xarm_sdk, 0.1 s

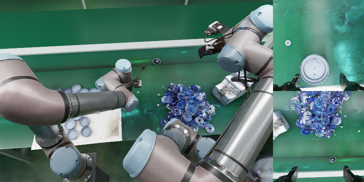R 377 -357 410, 46 4 -88, -1 100 4, 88. L 385 43 56, 0 0 -100, -100 4 0, 79. Camera -156 14 945, 56 -3 -83, -6 -100 0
right.set_servo_cartesian([376.5, -356.8, 410.5, 177.5, 27.7, 179.4])
right.set_gripper_position(850)
left.set_servo_cartesian([384.7, 43.0, 56.0, 179.8, 0.0, -92.0])
left.set_gripper_position(762)

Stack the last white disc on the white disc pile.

left.set_servo_cartesian([332.5, 115.2, 63.1, 179.8, 0.0, -102.3])
left.set_gripper_position(754)
